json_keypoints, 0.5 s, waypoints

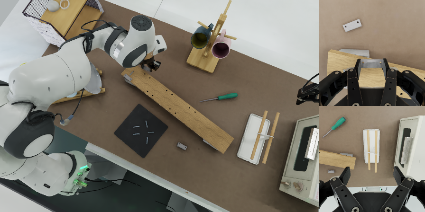R 565 -369 381, -5 -5 -100, 0 -100 5, 88. L 591 245 95, 1 1 -100, -1 -100 -1, 45. Camera 228 16 979, 23 10 -97, 41 -91 0
{"right": {"points": [571.5, -363.9, 500.7, 565.2, -315.7, 378.5, 565.1, -423.1, 383.5]}, "left": {"points": [590.7, 244.3, 215.1, 591.2, 212.4, 94.9, 591.7, 277.5, 95.3]}}

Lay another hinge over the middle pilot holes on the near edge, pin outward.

{"left": {"points": [521.8, 207.7, 220.8, 520.5, 195.5, 100.8, 523.9, 219.8, 100.8]}}
